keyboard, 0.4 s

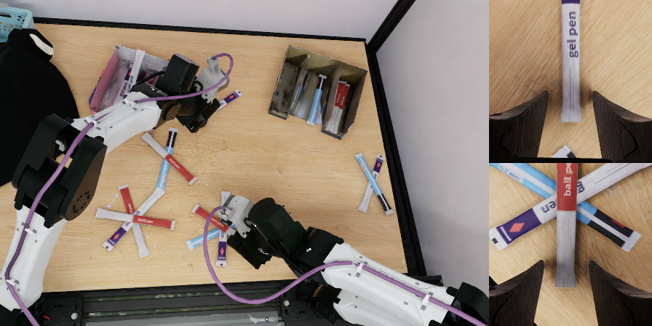R 132 831 144, -47 84 27, 53 2 85, 48. L 4 834 469, 51 75 43, 64 0 -77, 48. Camera 853, 14 92 38, 99 -15 0

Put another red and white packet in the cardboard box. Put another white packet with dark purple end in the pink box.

R> d1 f1 s1 x1 L> r1 w1
